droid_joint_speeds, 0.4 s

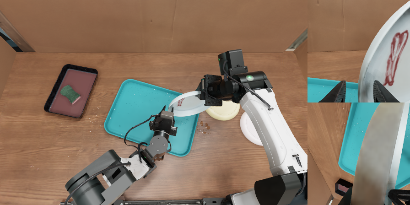R joints 9 99 94 -62 -19 100, 390 -133 232, 31 38 -87, -94 2 -33, 14. L joints -50 107 33 70 -33 -5, 352 -25 170, 96 -28 -5, -28 -96 8, 28. Camera 77 46 859, 40 -2 -91, -2 -100 1

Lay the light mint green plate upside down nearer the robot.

[0.00, 0.00, 0.00, 0.00, 0.00, 0.00, 1.00, -0.09, -0.10, -0.16, 0.06, -0.09, -0.01, 0.70]
